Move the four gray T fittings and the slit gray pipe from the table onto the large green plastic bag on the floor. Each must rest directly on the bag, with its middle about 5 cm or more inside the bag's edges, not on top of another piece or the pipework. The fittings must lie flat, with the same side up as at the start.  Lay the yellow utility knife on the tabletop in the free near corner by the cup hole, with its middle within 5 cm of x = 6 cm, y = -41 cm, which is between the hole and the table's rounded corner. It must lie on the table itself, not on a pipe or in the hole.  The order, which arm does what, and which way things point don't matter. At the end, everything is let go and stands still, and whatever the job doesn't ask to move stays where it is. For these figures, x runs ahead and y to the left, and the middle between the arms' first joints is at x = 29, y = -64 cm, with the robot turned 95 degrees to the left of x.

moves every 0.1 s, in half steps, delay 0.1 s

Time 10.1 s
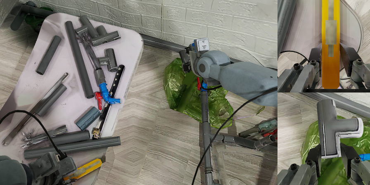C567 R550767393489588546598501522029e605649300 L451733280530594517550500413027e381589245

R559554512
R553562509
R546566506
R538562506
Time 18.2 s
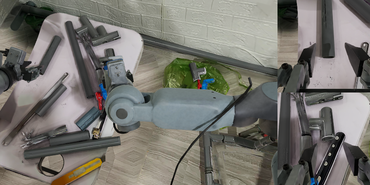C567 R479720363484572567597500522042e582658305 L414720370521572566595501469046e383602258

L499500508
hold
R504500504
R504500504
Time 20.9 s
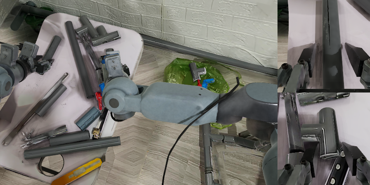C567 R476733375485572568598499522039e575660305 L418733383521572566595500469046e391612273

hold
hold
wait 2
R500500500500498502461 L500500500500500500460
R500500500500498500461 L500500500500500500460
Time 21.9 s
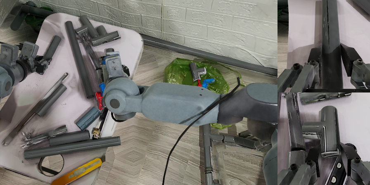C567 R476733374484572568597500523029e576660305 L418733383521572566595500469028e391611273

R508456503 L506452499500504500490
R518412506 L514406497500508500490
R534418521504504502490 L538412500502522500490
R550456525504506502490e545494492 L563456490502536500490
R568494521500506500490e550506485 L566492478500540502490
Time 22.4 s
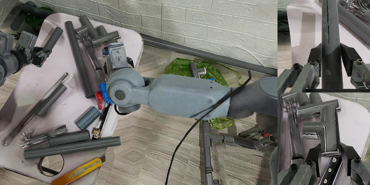C567 R481722377485572568598500522029e581656306 L423720383529572564591501458028e390604270

R568500523500506502490 L562494484502538502490
R566500523500506502490 L561490488502538502490
R566500523500506500490 L561490488500538502490
R566500523500506500490 L561490490502538502490
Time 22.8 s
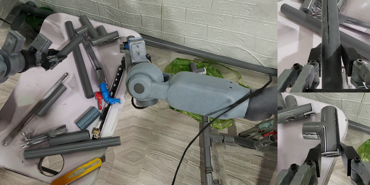C567 R496722381489572568599499517029e591656303 L437719379545572553575501434028e393603273

R566502521500506502490e544506478 L561490490502538502490e520506524
R566504521500506502490e543510474 L562494486502540502490e522508524
R566508521500506502490 L563492490502538502490
R564512522502506500490 L563490490502538502490
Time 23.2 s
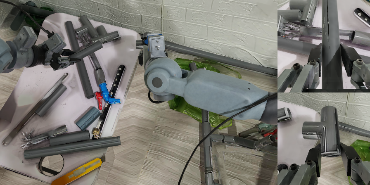C567 R510723385491572569599500513029e599656299 L451717375557572538553503415028e397603279

R566516525502508500490 L563490490502540502490
R562526522500508500490 L561492490502538502490
R564532522500508500490 L561492492502538502490
R562538522500508500490e518518478 L553492491502534502490
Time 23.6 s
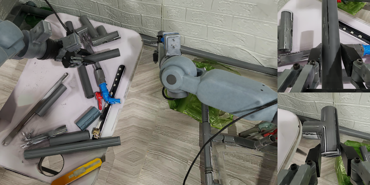C567 R522727390495572569600500508029e605656296 L464716372565573521526504404028e405604286

R560544520500508500490e514522477 L545494496502528502490
R555552517500508500490 L530496497500520500490
R551554517500508500490 L522498498500514500490
R545560514500508500490 L508498501502506500490
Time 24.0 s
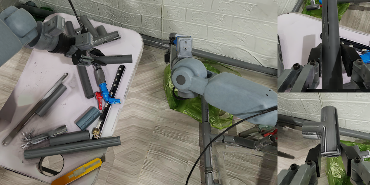C567 R533736393498572570600500503029e608659292 L473715370568573508508504400028e412606291

R543564512500508500490 L504498502
R535568509500508500490
R527570509500508500490e479536488
R523572506498506500490e473538487
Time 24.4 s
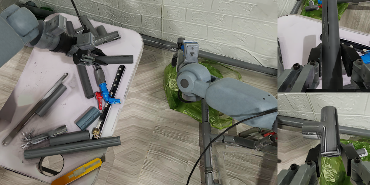C567 R540749396502571570600500498029e606663290 L474715371568573508506505400028e412606292

R522574506498508500490
R523570510500508500490
R519572508500506500490
R525574507500506498490
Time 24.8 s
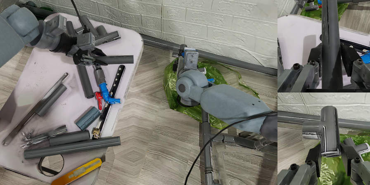C567 R544763397504572569600501493029e601669289 L474715371568573508506505400028e412606292

R524574504500506498490
R520576504500506498490
R518574504e451536487
R516568502500504500490e453534487
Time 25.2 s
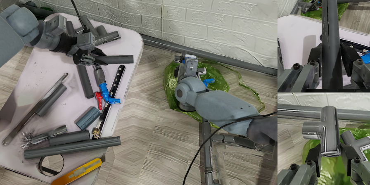C567 R547777399507571570600500490029e593674288 L474715371568573508506505400028e412606292

R514542499
R510532501
R502530504
R500534500
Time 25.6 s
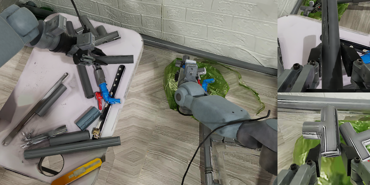C567 R549786399508572569599500488029e587678287 L474715371568573508506505400028e412606292

R504528500
R504522500
R500518500
R500518500
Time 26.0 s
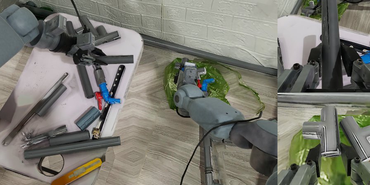C567 R549791399508572569599500488029e582680287 L474715371568573508506505400028e412606292

R500516500
R500516500
R500514500
R500510498
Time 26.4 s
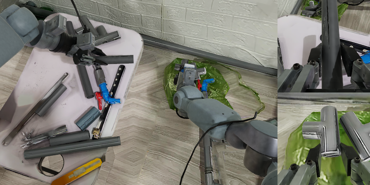C567 R549794399508572569599500488029e578681287 L474715371568573508506505400028e412606292

R500504500
hold
R496500500
R496498500
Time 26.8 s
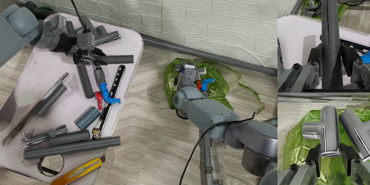C567 R549795399508572569599500488029e577681287 L474715371568573508506505400028e412606292

R496498502
hold
hold
hold
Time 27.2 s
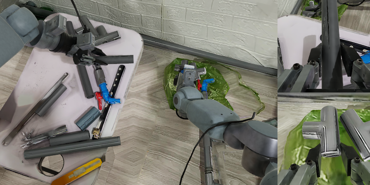C567 R549795399508572569599500488029e577681287 L474715371568573508506505400028e412606292

hold
R498500500500500500526
R498500500500500500526
R498500500500500500523
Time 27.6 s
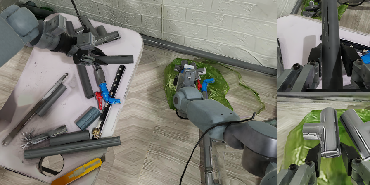C567 R549795399508572569599500488038e577681287 L474715371568573508506505400028e412606292

R500500500500500500508
hold
hold
hold
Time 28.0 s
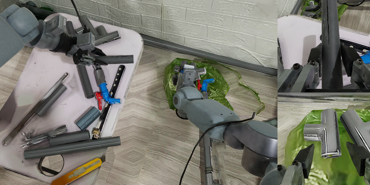C567 R549795399508572569599500488053e579681286 L474715371568573508506505400028e413607292

hold
R499472488 L514502497500508502490
R496446476498496498500 L529506493500518502490
R489432469498494500500 L537508494500522500490
R478450476500494504500 L522508498500514500490
R477454468498486502500 L522508498500516502490
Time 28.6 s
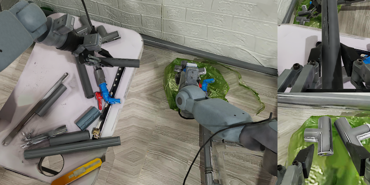C567 R550785395508572569599498490053e591678285 L479715369568573500495505400028e417609295

R488450457496478498500 L531506493502522502490
R492444459496476498500 L539508496502522500490
R482442456496472498500 L537508494500522502490
R480436456496468498500e571466477 L541510494500526502490
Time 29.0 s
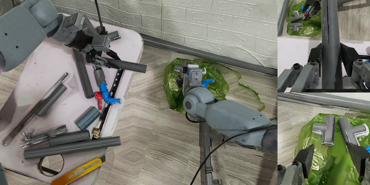C567 R548776387500574568600497504053e604673282 L485716367567574490480505402028e424612299

R486450462496474498500e556474477 L538506498502522500490
R486450462496476500500 L536510498502520500490
R484446454494470497500 L537510492502522502490
R493448465496474498500 L541508494502520502490
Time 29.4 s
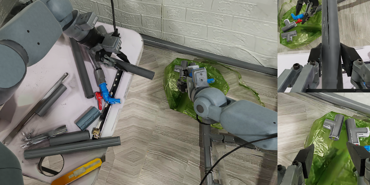C567 R546766379489576564597495523053e616666279 L493718365564574480464505407028e433618302

R487448465498474498500 L548506487500510500490e520514504
R486446456496470498500 L554506479500504500490e504500500
R492450461496474498500 L559502474
R491446465496474498500 L553500471
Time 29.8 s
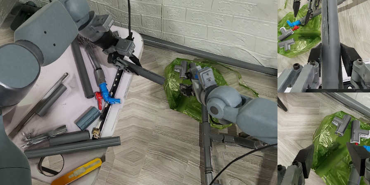C567 R545756371479578559591494542053e626657277 L503719362562575476457506410028e437620303

R488444455494470495500 L547500474
R493448465496476496500 L539502476
R490448463498476498500 L528504481
R490446455496470498500 L521504486e498506500
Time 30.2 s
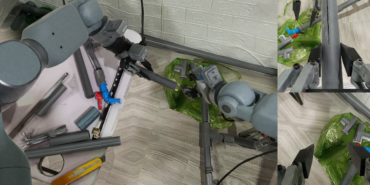C567 R544746364471581551581493558053e632648275 L511719358562574475457506410028e438617304

R496452463496474498500 L515502489e494508499
R493448465496476498500 L513498493
R492444457496472496500 L504502496
R493450465498476496500e516448498
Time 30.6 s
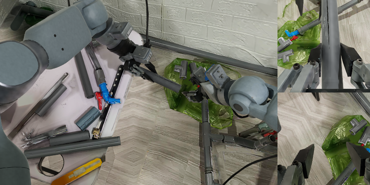C567 R543737355463583542568493573053e637640272 L514719357562575475456506410028e438617303

R492450463496474498500e514448499
R492446455494470495500
R499450468498476496500
R469458485498482498500
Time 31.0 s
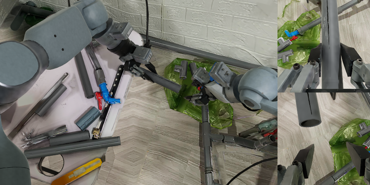C567 R541727347458585532553494585053e639631272 L514719357562575475457506410028e438617303

R452466495496484498500
R447468503498486500500e478482542 Le494512497
R462482516e480480538 Le494512497
R470496519
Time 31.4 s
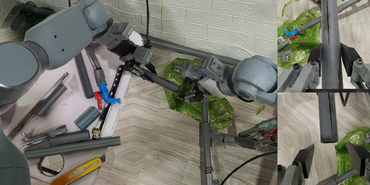C567 R533721346456586526544495590053e637629277 L514720357561575475456506410028e437618303

R472498517
R479498514
R483496514e485476527
R485496513e485468527
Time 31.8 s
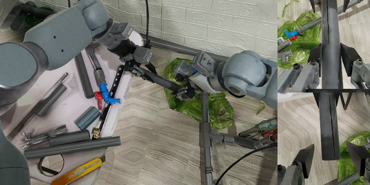C567 R528721348456586526544495590053e633628282 L514720357562575475457506410028e437619303

R491498511
R489498509
R487498509
R489498509e486470521
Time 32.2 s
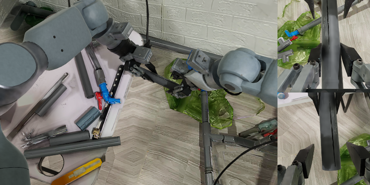C567 R525721350456586526543495590053e631625286 L514719357562575475457506410028e437619303

R493496505e490468517
R504498504
R502500502
hold
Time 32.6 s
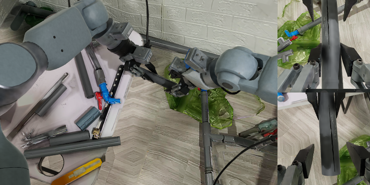C567 R524721351456586526544495590053e629621288 L514720357562575475457506410028e437619303

hold
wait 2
R500500500502500500460
R500500500502500500460
R500500498500500500460
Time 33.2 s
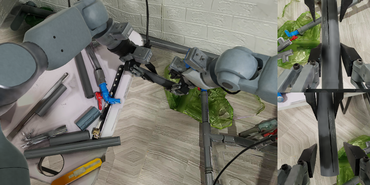C567 R524720351456586527544494590036e629621288 L514720357562575475457506410028e437619303

R504502500500500500474
R504502500500500500474
R504502500500500500474
hold
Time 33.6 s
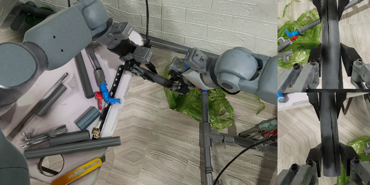C567 R523720351456586527543494590027e629621288 L514719357562575475457506410028e437619303

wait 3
L500500500500502500520
L500500500500502500520
L500500500500500500517
R494498499 L502500504502500500506
R492498497
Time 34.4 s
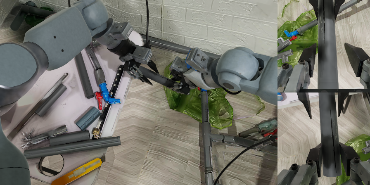C567 R525721351456586527544494590027e630621288 L514720357561575474456505410046e437619303

R494498497
R494498497
R515506489 L483474510
R538514480500502500490 L464452517500498500500
R544518480 L466452521
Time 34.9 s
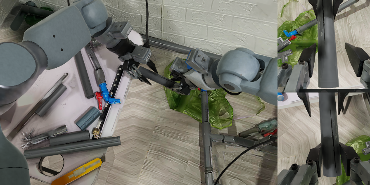C567 R526721350456586527544494590027e630621287 L512717357561575474455505411046e436617303

R538526486498508500490e514486483 L472452523504488504500
R537530492498514502490e511488487 L476448524507482511500
R541530494498512500490 L476448524507484509500
R541536496498516500490 L480460524507480511500e466456483
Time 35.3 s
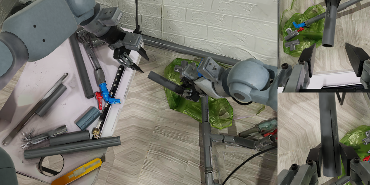C567 R534726348458586529550495587027e634620283 L505707363560578483464507407046e430608301

R546548499498524500490 L475472530509472515500
R555556495498528500490 L472472537511470515500
R555556497498526500490 L472482539510470517500
R555556497496526500490e505510492 L464504541510470517500
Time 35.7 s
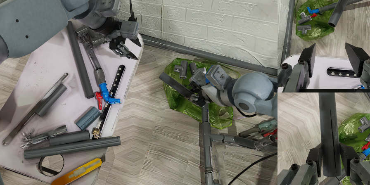C567 R542735348462586535563496578027e636623280 L500701371553585500483511402046e425599297

R556556499496528500490e503510494 L464510543510470517500
R556556499498528498490 L461520544508470517500
R557558497498526500490 L465524545509470515500
R557558497496526500490 L463530547511470515500e502516504
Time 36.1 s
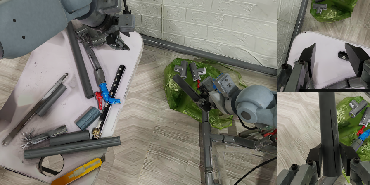C567 R552745348469586540576497564027e637626278 L491703382540590518504518402046e424596296

R560556500496528500490 L463536545509470515500e503524508
R554552501498526500490 L467538545509472515500
R550552501498524500490 L467538549509472515500
R532534501500516498490 L479524532505480509500
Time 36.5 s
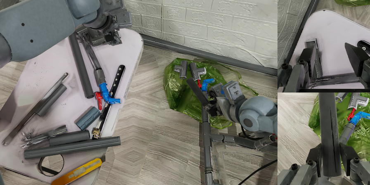C567 R563756348477587543587499549027e637630277 L483710392524592532522527406046e426599298

R536534502500518498490e501524490 L479524528505482507500
R540542502498524502490e499530490 L474524536507480509500
R554556499498528502490 L483522527505484509500
R554554503498526500490 L490514515502490504500
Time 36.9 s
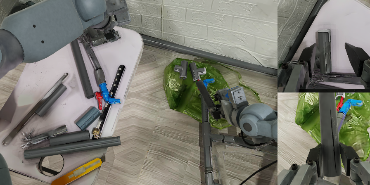C567 R570764347483587545593500536027e636635276 L478714399513591539533533411046e429603300

R548548503498522498490 L493508511502494502500
R530526505500514498490 L493506507
R524522502500512500490 L500504500e512494503
R524522502500512500490 Le512490503
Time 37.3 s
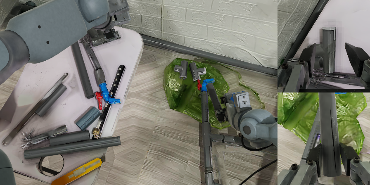C567 R578772348490588546597500523027e635639276 L477716401510591540535534413046e431605301

R526524503500512500490
R522520504500510500490
R518516504500508500490
R514512503500506500490
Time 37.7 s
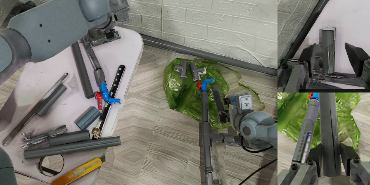C567 R582777348493588547599500516027e634641276 L477716401510591540535535413046e432603301

R512510501500506500490
R512510503500506500490e501514492
R512512503500506500490e499514492
R512510503500506500490
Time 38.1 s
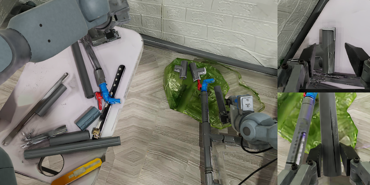C567 R584779348494588547599500512027e634643275 L477716401510591540535534413046e432603301

R508506503 Le510492501
R504500502 Le510492501
hold
hold
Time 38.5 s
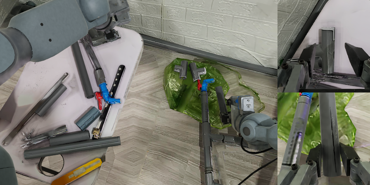C567 R585780348495588547600500510027e634644275 L477716401510591540535534413046e433603301

hold
hold
hold
hold
hold
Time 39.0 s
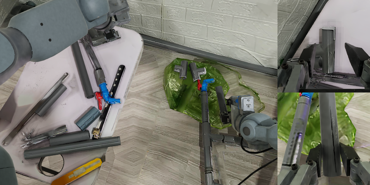C567 R585780348495588547600500510027e634644275 L477716401510591540535534413046e433603301

hold
R502526500 L505526511
R502546500 L506546521
R500554496 L502556518
R504532496 L495532512
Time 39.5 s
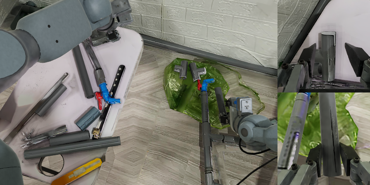C567 R585785348495588547600500509027e632647276 L479721403511591540535534413046e436607302

R504526498 L495522514
R500526500 L499522514
R498530496 L499528510500502500500
R500524496 L497524508
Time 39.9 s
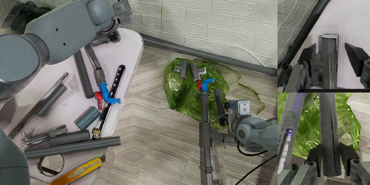C567 R585790348495588547600500509027e629650277 L479726405511591540535534413046e439612304

R500520496 L495518508
R498518498 L499516506
R498518498 L499516506
R500518498e495516493 L497516506
